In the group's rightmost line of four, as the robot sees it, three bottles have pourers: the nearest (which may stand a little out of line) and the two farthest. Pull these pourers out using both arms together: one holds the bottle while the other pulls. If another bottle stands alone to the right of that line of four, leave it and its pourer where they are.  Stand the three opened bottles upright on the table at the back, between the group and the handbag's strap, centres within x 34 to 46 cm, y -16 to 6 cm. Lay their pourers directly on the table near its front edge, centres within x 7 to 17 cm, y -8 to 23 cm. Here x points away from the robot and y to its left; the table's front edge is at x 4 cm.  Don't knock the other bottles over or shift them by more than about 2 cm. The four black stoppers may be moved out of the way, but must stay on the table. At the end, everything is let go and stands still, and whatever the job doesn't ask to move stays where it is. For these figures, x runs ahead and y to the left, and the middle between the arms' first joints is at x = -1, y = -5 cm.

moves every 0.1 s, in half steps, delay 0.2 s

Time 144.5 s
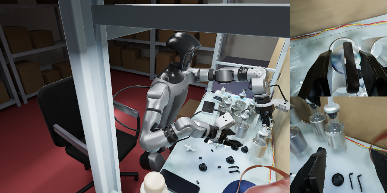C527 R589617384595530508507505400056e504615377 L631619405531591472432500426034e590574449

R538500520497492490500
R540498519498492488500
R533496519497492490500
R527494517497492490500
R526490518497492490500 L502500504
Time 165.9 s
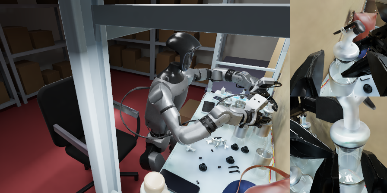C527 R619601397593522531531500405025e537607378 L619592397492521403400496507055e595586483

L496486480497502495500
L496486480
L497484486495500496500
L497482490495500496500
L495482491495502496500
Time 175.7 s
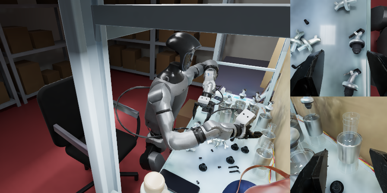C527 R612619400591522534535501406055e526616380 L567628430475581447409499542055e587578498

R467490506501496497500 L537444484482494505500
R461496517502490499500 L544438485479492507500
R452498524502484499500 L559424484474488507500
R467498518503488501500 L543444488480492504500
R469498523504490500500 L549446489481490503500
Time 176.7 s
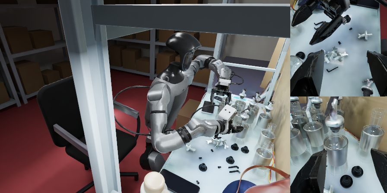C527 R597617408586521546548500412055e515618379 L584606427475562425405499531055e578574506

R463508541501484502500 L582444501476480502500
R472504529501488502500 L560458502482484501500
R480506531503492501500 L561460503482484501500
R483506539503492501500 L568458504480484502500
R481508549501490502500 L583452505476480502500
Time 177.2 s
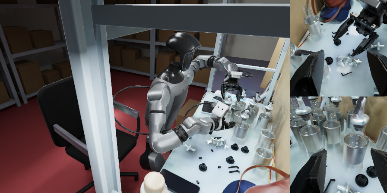C527 R592617416581521555556500417055e513618379 L597598427482552416402499521055e579574506

R486508533499494503500 L561462503482486501500
R494508535 L560460506482484501500
R500504541501498502500 L566454505480484502500
R504502553500494500500 L581446506476480502500
R502504533 L560456506480486502500
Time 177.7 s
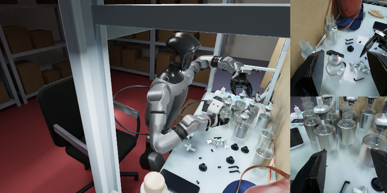C527 R590617425577521560561501421055e515620381 L610592428490542410401499510055e581575504

R506506540500496500500 L531466503486492499500
R511510542 L511474503491496496500
R514510547499496503500 L504478500494498497500
R510512527 L503480501494498497500
R512512518 L504480500494498497500
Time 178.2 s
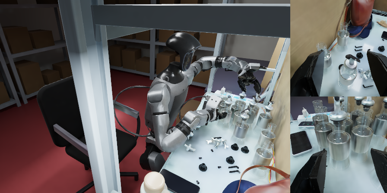C527 R591617435575520563565500424055e521622385 L618589429496536407400498503055e583576502

R516510516 L503482501495498498500
R518508520500498500500 L503488501
R517510514 L503492501
R514508513 L503496501
R512504514
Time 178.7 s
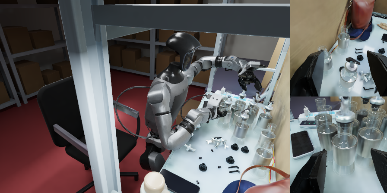C527 R594619441573522564566500425055e526623389 L619586429497533406400499503055e583576502

R512504514
R513504511501498502500
R508502507
R505500504
R502500504
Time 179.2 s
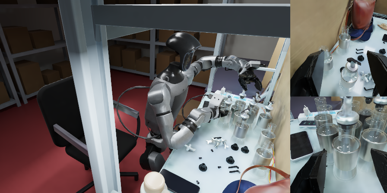C527 R597620443573522565567500426055e528623390 L619586429498533406400499502055e583576502

hold
hold
hold
hold
hold
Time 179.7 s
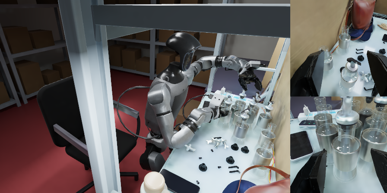C527 R597620443572522565567501426055e530623391 L619586429498533406400499502055e583576502

hold
R518504517
R538510536
R546514543499502498491
R544522531498504501491
R534518520498502501494
R526512513
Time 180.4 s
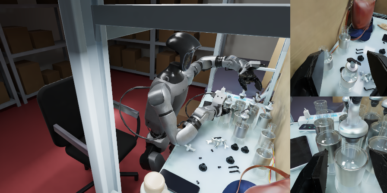C527 R603621451572521566567501426047e534622396 L619586429497533406400499502055e583576502

R513506507497500499460
R506502503499500498460
R501500502499500498468
R501500502500500500475
R498500501500500500475
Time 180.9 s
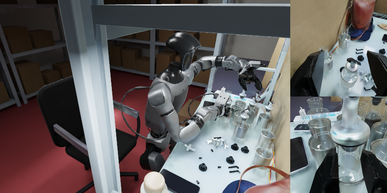C527 R607623452573521565567501426025e537622398 L619586429497533406400499502055e583576502

R500500500500500500475
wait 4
R494478497500504500490
R488456491500508500490
R477444469500512500490
R468432454504512495490
R469440455505510493490
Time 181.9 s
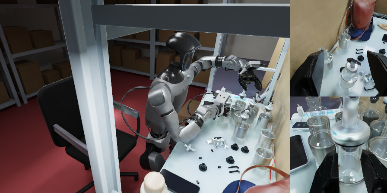C527 R604620450575525562564501423026e536622397 L619586429497533406400499502055e583576502

R467456447504510495490
R463464440505512497490
R461462432505512497490
R464462433505512497490
R466462430505512497490
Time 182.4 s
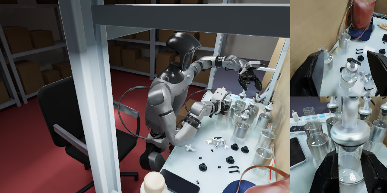C527 R597612437580524555556500417026e532622392 L619586429497533406400499502055e583576502

R470466428504514498490
R483468423504516498490 L492504486497502499500
R496470422504516498490 L483506473495502498500
R506472419504516498490 L477506462491504500500
R522476424504516498490 L474506460490504503500
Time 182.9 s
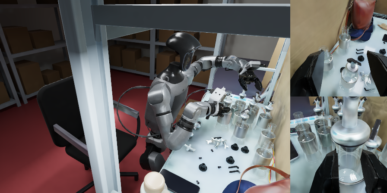C527 R592605421586523546547499412026e527621387 L618586427498533405400500502055e583576502

R539478429504514498490e497472465 L476508461490504503500
R550476432504516495490e504472470 L475510461492504502500
R560478431504518495490 L475510461492504502500
R565480440504514495490 L475508461492502502500
R569482438502514495490 L476508461492502502500
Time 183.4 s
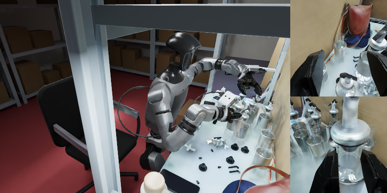C527 R598603406590524536537501407026e527616381 L613588418495527404400500505055e585577500

R546484455500512496490 L473510455490504503500
R522486474500508496490 L470512448489504504500
R507484492 L477510444492502502500
R506482494499500494490 L486504449
R505482493501500493490 L492504456
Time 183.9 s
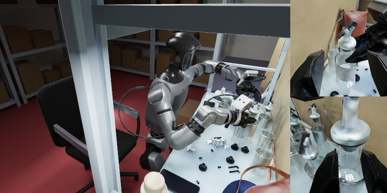C527 R606603399592524531531502405025e530614379 L608589407492520402400499508055e589580496

R503482494501500493490 L500504466
R503484494499502494490 L501506472
R503490496 L501506477
R501492497 L501504481
R501496497 L502502487
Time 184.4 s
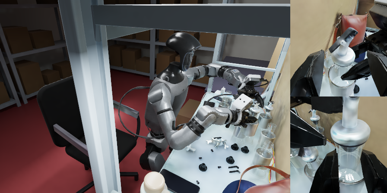C527 R607601399592522531532501405025e530613379 L606590399492519402400498508055e592582490

L500502487
L499504485
L499504485
L501502490
L502500495
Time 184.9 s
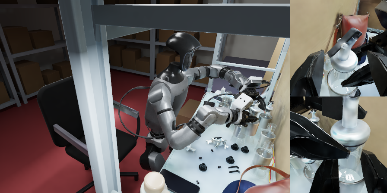C527 R607601398593522531531501405025e530613379 L606591396492520402400498508055e594582488

hold
hold
hold
L501512493502500499489
L500524488500500500489
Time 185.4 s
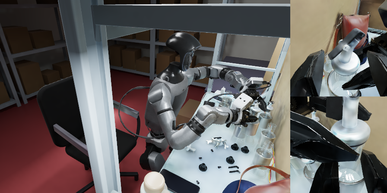C527 R607601398593522531531501405025e530613379 L606591395492520402400498507055e594583487

L501520490500500500460
L503510496500500500460
L501506502502500499466
L501506502502500499466
L501506502502500499466
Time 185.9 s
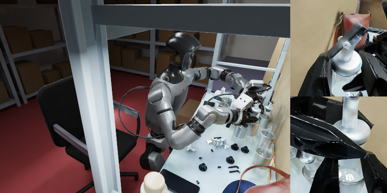C527 R607601398593522530530500405025e530613379 L606593393492519402400499508034e594584485

L501500502
L501494502
L501476502
L501460502
L501440502
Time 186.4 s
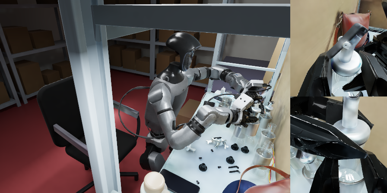C527 R607601398593521530530501405025e530613379 L606593393492521403400500508034e594583485

R498508501 L500424500
R498516501501500506490 L502432499492500502490
R497520499502500508490 L502448499489500501490
L501490502
R500498496 L498492501
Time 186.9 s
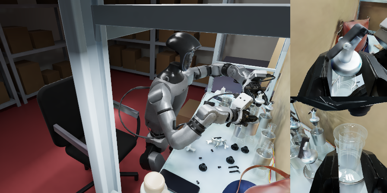C527 R607601399592522531532500405025e530613379 L607583393493521403400499507034e594579484

L498492501
L498492501
L498494501
L500496500
hold
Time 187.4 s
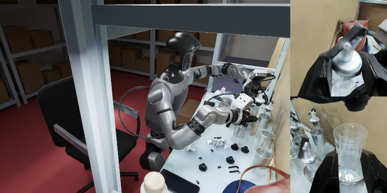C527 R607601398593522531531501405025e530613379 L607582394492521403400498508034e594578485

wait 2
L493500529509504495490
L484502559517506493490
L476506577525510491490
R513510495498510501490 L466514575529514491490
R524518489500522500490 L465524574532516492490
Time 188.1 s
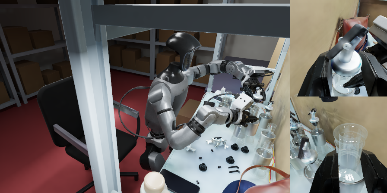C527 R607601398593522531531501405025e530613380 L605581402491527404400501510034e591576490

R526522486498524501490 L473528563530512493490
R529524478496530500490 L471544555532512492490
R533526477496532500490 L467556552534514491490
R530522484497526499490 L474554544529512491490
R527522483496526502490 L475562534527510492490
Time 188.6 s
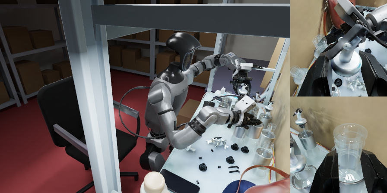C527 R612605396597521514514502401025e533616384 L598587416484547413402504521034e586573498

R526524481496528502490 L473576526527508492490
R528524485496526502490 L469584523530510493490
R525522487495522498490 L471586522530508493490
R521526489495520498490 L473588522529508491490
R519524492495518498490 L471590522530510493490
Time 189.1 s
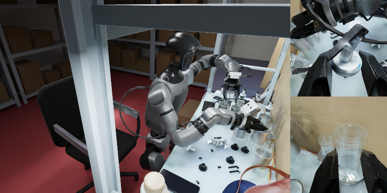C527 R617610393597523495494502400025e536619390 L591600422480563425405506530034e584574500

R512528498496510500490 L471590522531510490490
R506530499496504500490 L471590522531510490490
R504530503 L469590523531510490490
R503526505 L469590523530508493490
R502522508495498498490 L469590526530508493490
